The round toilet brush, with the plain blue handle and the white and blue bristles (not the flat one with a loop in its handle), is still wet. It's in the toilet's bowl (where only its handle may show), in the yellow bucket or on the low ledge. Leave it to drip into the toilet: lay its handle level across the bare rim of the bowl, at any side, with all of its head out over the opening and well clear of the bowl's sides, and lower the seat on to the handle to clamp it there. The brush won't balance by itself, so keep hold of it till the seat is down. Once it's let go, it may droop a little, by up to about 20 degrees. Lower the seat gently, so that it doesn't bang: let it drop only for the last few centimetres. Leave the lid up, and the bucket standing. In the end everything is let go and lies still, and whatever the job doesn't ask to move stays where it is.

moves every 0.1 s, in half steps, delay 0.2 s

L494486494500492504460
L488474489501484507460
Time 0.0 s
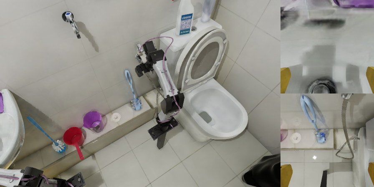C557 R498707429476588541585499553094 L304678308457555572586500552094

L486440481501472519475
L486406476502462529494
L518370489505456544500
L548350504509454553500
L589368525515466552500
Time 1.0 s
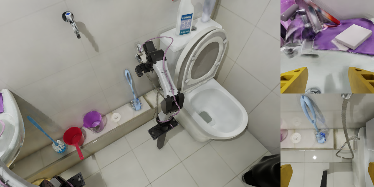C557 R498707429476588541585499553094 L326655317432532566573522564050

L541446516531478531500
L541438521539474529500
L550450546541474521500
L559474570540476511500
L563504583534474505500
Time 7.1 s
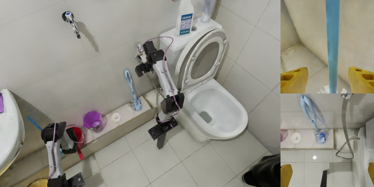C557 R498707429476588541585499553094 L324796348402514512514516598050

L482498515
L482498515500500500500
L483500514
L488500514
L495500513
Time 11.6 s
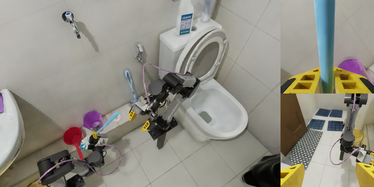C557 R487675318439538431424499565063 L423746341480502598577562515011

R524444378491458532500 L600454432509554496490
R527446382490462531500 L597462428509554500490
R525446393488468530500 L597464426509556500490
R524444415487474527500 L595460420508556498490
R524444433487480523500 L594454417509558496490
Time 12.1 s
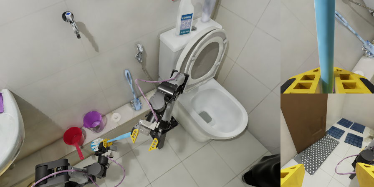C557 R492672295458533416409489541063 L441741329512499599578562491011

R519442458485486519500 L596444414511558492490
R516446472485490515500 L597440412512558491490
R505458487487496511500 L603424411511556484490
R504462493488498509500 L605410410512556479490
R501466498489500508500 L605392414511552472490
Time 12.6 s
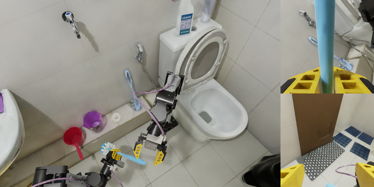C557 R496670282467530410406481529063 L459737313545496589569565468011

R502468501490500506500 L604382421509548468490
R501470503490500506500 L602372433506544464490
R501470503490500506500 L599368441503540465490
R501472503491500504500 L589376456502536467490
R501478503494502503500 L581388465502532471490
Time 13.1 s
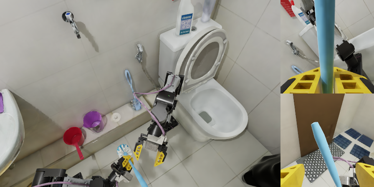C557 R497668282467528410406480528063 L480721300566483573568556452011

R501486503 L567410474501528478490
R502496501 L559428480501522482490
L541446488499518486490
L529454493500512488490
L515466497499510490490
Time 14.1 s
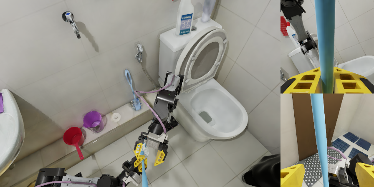C557 R497665282466524409407479530063 L496701295574471561567545441011

L499474497500504491490
L497480498499504493490
L496486500
L496488500
L496488500
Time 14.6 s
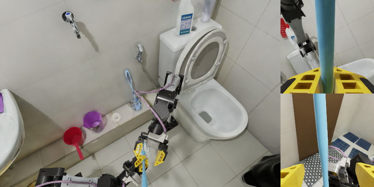C557 R497665282466524409407479530063 L497699295575469559566543439011

L496490500
L496490500
L496490500
L496490500
L496490500
L496492500
L497496501
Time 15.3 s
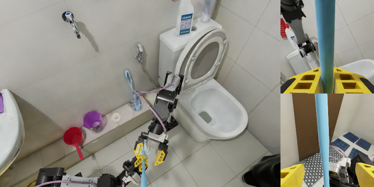C557 R497665282466523409407479530063 L497699295574468559567542439011

hold
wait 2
R493498471
R491496447501498503500
R488492431
R488488448
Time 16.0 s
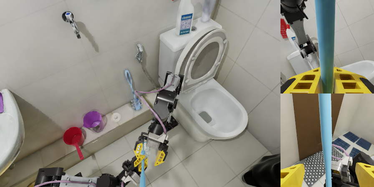C557 R497665281466524409407479529063 L497698295574468559567542439011

R488482459495502504500
R490470469491502504500
R489466466490502506500
R487476465493502505500
R488482468494500503500
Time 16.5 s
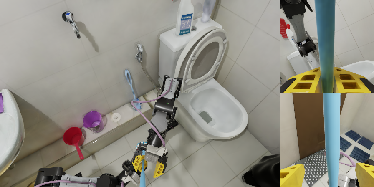C557 R496666271467527410406479528063 L497698295574468559567542439011

R489482471494500503500
R490480474494500503500
R491478475494500503500
R491480475494500503500
R493482480494500503500
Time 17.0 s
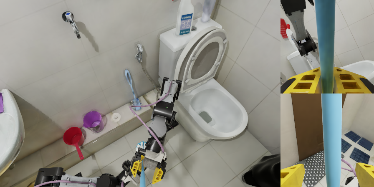C557 R494666266467527410406478528063 L497698295574468559567542439011

R493484484494500503500
R495484488494500503500
R494484490494500503500
R494484490494500503500
R494484490494500503500
R496486491
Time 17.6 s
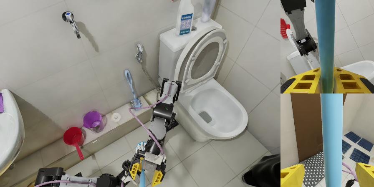C557 R494665265467526409407478528063 L497698295574467559567542439011

R498490495
R499494497
hold
hold
hold
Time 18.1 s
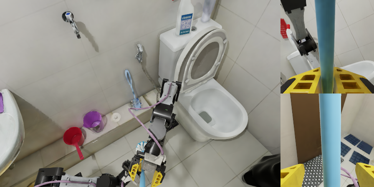C557 R493663264466523409407478529063 L497698295574467559567542439011

hold
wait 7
R499502502502500501460
R499502502502500501460
R499502502502500501460
R502502501503500499476
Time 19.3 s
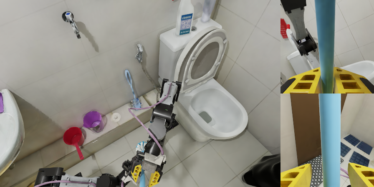C557 R493663264466523409407478529034 L497698295574467559567542439011

R502502501501500498482
R502502501501500498482
R502504501500500500482
R502504501
hold
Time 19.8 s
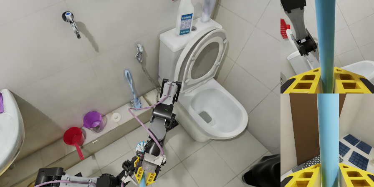C557 R493663264466523409407477529019 L497698295574467559567542439011

L500502500500500500540
L500502500500500500540
L500502500499500502540
L502506501499500502515
R501496503 L503506499500500504508
R501494503 L503506499
R503492504 L503506499
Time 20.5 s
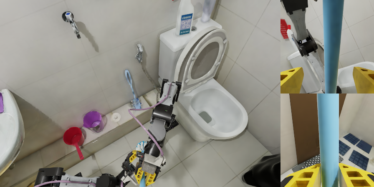C557 R493664263466525409407477529019 L496697295574466559568541439062

R501492503 L502506501
R501494503 L502504501
L490508492
L481510485
R503512506502504492490 L466522470498498503500
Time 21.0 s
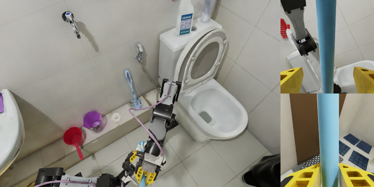C557 R493664264466524409407477529019 L497698295574468559567542439062

R508528514506506485490 L454524459498498503500
R518558529514514471490 L465522460498498508500
R524584543520520461490 L481520473498498512500
R529604555525526452490 L496520486496496516500
R528612561527530448490 L504532489495496525500
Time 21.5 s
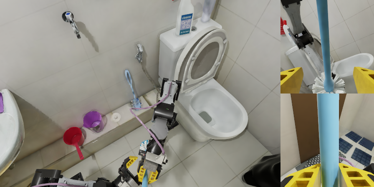C557 R497668267466529411406485530019 L491704289576474559564545438062

R529614562528530449490 L509538484494496527500
R530614560527530451490 L508536482495498525500
R534614562529530452490 L508528482495498522500
R536614563528530454490 L508522482494500519500
R538612567530532455490 L508514482493500517500
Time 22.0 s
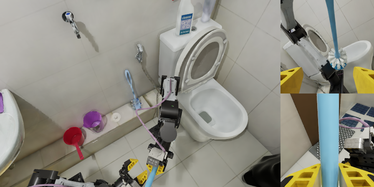C557 R505685276468549419408504539019 L492711288578487562558553438062

R536612571530532455490 L508512482493498517500
R540610573532532456490 L507514479493498517500
R540610575531534458490 L506516481495498518500
R543608574531532460490 L506514481495498518500
R541606574532530463490 L505510482494498515500
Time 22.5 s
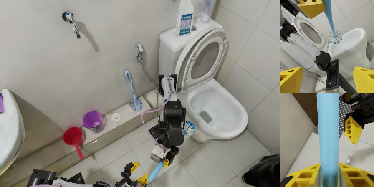C557 R515703287474568431417521552019 L493718285578500562550559437062

R534596567530528466490 L508504482494500510500
R529586562530526471490 L511502484495500509500
R524572552527522476490 L512498486496500507500
R522560547524518481490 L514494487
R514548540519514486490 L513494489
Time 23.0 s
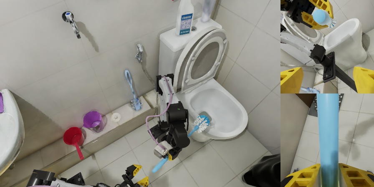C557 R524720298482582446430528566019 L494722283577511563543563436062

R510538535518512489490 L512498491
R503528527516508493490 L510498490
R503522523515506494490 L510498490
R502520522514504496490 L510498490
R500520521514504496490 L510496490
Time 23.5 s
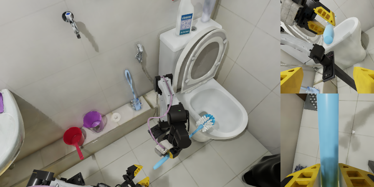C557 R526724301483585449435529570019 L495721283577512563543563435062

R500520521515504497490 L509498491
R500520521514504499490 L505502496
R499518518513502498490
R500514512510502499490
R502508505505500498490
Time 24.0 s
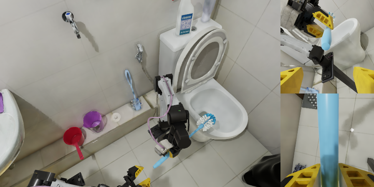C557 R526726302484586452436528572019 L496721282577512562543563435062

R499504502
hold
hold
hold
hold
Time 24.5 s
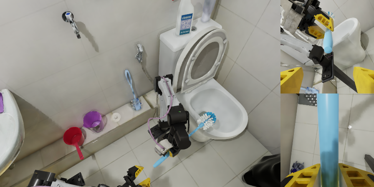C557 R526727303485588455437526573019 L496721282577512563543563435062

L524502518499500502500
L547504535
L561506546497502505500
L545508543497502505500
L538510535499504506500
L535510524499506506500
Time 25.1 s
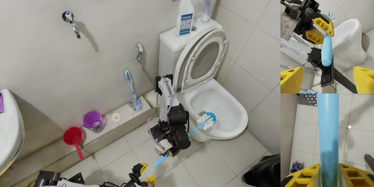C557 R526727303484588455437526573019 L504721287576512564545562436062

L535512524499506506500
L529514526499504506500
L524512523499504506500
L522510519499504506500
L518510517499504506500
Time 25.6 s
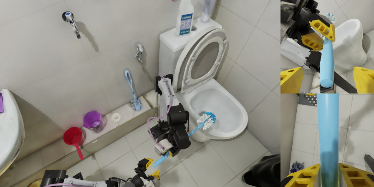C557 R526727303484588455437526573019 L509721291576512563544561435062

L518510517501502507500
L517512519501502507500
L515512518501502507500
L510512515501502507500
L505510512502502505500
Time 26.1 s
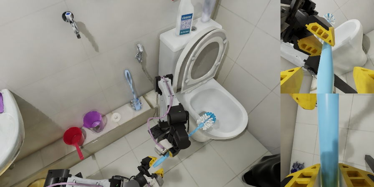C557 R526727303485588455437526573019 L513722293577513563544561434063

L504508509
L502508508
L502508508
L502508508
L502508508
L502506505
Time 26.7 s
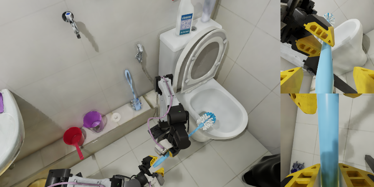C557 R526727303485588455437526573019 L513722293577513563543561434063

L501504503
hold
hold
hold
hold
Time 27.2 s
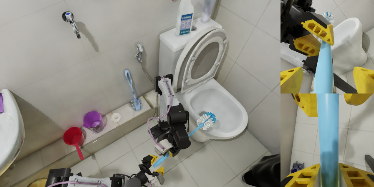C557 R526727303485588455437526573019 L513723294577514562542563434063

hold
L500498500498500499460
L500498500498500499460
L500498500498500499460
L499500497498500499476
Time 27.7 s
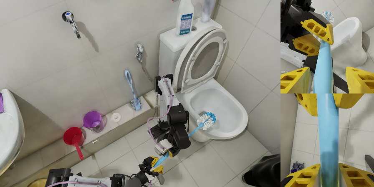C557 R526727303485588455436526573019 L513723294577515562542563434034

L500502496500502500480
L500502496500502500480
L500502496500502500480
L500502496
L500502496
R500498500501502503527
R500498500501502503527
R497498501501502503523
R497498501 L497494501
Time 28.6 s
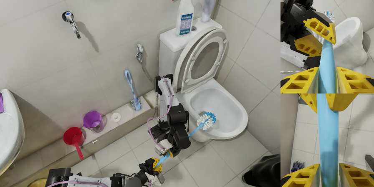C557 R526727303485588455437527573033 L513723295577515562541563434020

L495492504500496496490
L497490505500496496490
R495490518505500503500 L498488503498496495490
R488480537511502504500 L498488503498496495490
R473456549509506505500 L498490503500496496490
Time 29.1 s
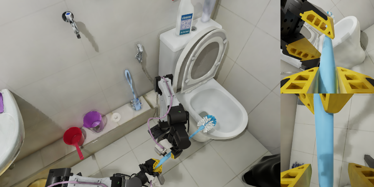C557 R526727304483588456437525574045 L514725294578517561539563433020

R458440554506510506500 L498490503500496496490
R428442572502524508500 L498490503
R405452591503536511500 L499492502
R402470610506542515500 L506494501501502498490
R411480615507544516500 L512496502504504500490
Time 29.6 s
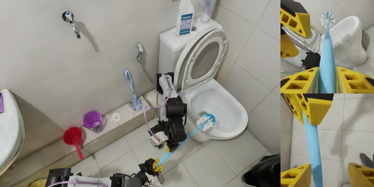C557 R518717311477588458445524580045 L513724295577516562541563434020

R428486613510542515491 L524502506507506504490
R436488611511542513491 L537506507510508506490
R449490604511542513495 L549512516514508508490
R458490600511542513500 L555512521516508509490
R471490594514540512500 L556512527516508509490
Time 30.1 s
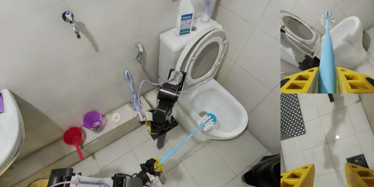C557 R499712334456585472478520595037 L516725295577515562540565435020

R474488591514540512500 L556510527517510507490
R481486588516540511500 L554510526517510507490
R484484590516542511500 L554510526517512507490
R491482586517542510500 L553512528517512507490
R493480586518544508500 L553514528517512507490
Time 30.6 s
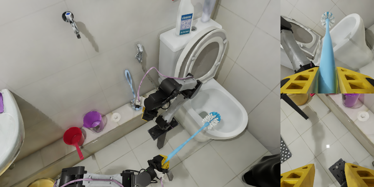C557 R492710355444583500516512598037 L525731301577515562534573440020

R501476581518542508500 L551516528517510507490
R505474581519542506500 L551518528518510508490
R511472579519544504500 L548520529518510508490
R513470579520544502500 L545520530519510506490
R517466576519544499500 L544522532519512506490
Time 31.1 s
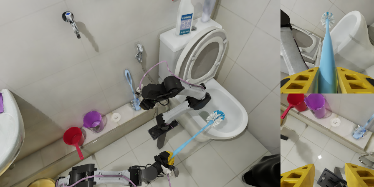C557 R493706371445579526548504588037 L533737307578514561529578445020

R523466574520544497500 L543522533519512506490
R531462572518544496500 L541522532518512505490
R536460571518544496500 L540522531518510505490
R543458567518546496500 L538522530518510505490
R546458562516546495500 L537524532519510506490
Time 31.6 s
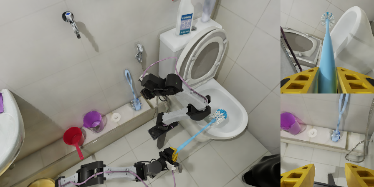C557 R498699387459575552576496564037 L539744314579513560523584452020

R550456558516546495500 L534526533519512506490
R557454557515548494500 L533528535520510505490
R561452555515548494500 L531530535520510505490
R563452551515548494500 L529530534520510505490
R564452549515546494500 L527530533519512506490
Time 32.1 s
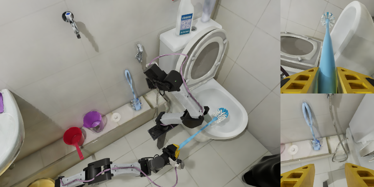C557 R509690400483569570595491531037 L544752320580511559518589459020

R565452548515546494500 L525528532520512505490
R566448550516548495500 L524526534520512505490
R565444552517546494500 L523528533520510505490
R569444557517548494500 L519532531520510505490
R573444559519550495500 L516534532520510505490
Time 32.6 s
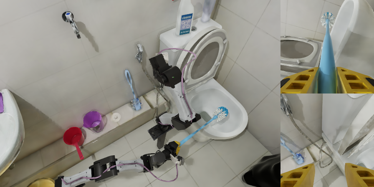C557 R524681408513564576599487494037 L548761328581510558512594467020

R578444562519550495500 L515536531520510505490
R579444564519550495500 L514534533522510505490
R586446571521552496500 L511534534522510505490
R589450575521552496500 L509532533522510505490
R596460579521552496500 L505532532520510505490
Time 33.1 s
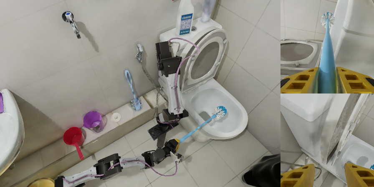C557 R540672419544557569589485457037 L549770335581508558507597476020

R600466583521552496500 L503534531521510503490
R597472577521548496500 L502532529520510502490
R592476574521544496500 L501530526517510503490
R578486562518536496500 L501522519515508502490
R567490551517530498500 L503512515513508501490
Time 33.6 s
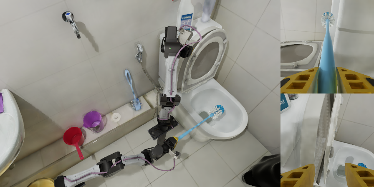C557 R560669435567553552568484428037 L548780342582507557502599485020

R549490534514522499500 L504502509513508498490
R538488526514516499500 L505496507509508496490
R523490515513510498500 L504492505506508497490
R516490509510506499500 L505490503506508497490
R511492509508504498500 L505492503506506497490
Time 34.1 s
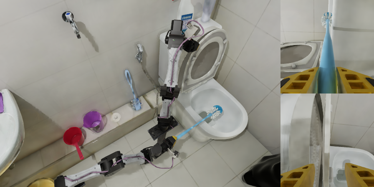C557 R570669443575550543556486418037 L548784344582506557500599489020

R510494508507504499500 L505490503506506497490
R510494508507504499500 L505492503505506496490
R509494509507502499500 L503494502504506497490
R507496508 L503496502504506497490
R505498507
